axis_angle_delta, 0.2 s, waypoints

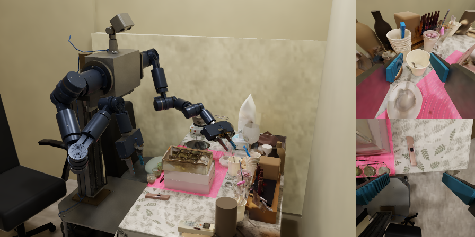R 301 -358 153, 25 1 -97, 1 -100 -1, 92. L 643 41 133, 71 -52 -48, -59 -81 0, 48. Camera 959 -1611 900, -32 88 -34, 94 35 0

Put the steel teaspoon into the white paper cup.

right position: 0.0 0.0 0.0; rotation: 0.03 0.42 0.91 0.2
left position: -2.5 1.9 2.3; rotation: 0.52 0.74 -0.42 0.6; gripper: 6.9
